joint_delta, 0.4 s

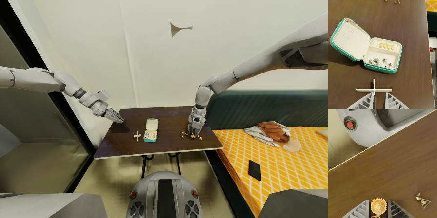R joints 55 -31 -152 -97 13 20 46, 348 -204 72, 1 -1 -100, 43 90 0, 18. L joints -66 70 157 -85 -57 -2 -65, 363 293 193, 11 -60 -79, -98 -17 0, 10. Base. Camera -120 22 580, 85 -2 -52, -2 -100 1

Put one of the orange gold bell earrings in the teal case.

R471603574503508470508496 L500500500500500500500501 B500500500
